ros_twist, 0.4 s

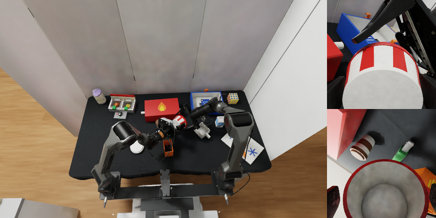R 320 -107 121, -7 78 -63, -73 -47 -50, 99. L 305 -83 123, 61 -76 -21, -61 -62 49, 81. Camera -199 -4 1042, 55 1 -83, -3 -100 -3

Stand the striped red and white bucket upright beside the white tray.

right_twist: {linear: {x: -0.001, y: 0.000, z: 0.002}, angular: {x: 0.01, y: -0.01, z: 0.00}}
right_gripper: {position: 0.047}
left_twist: {linear: {x: 0.001, y: 0.001, z: 0.000}, angular: {x: 0.00, y: 0.00, z: 0.00}}
left_gripper: {position: 0.041}
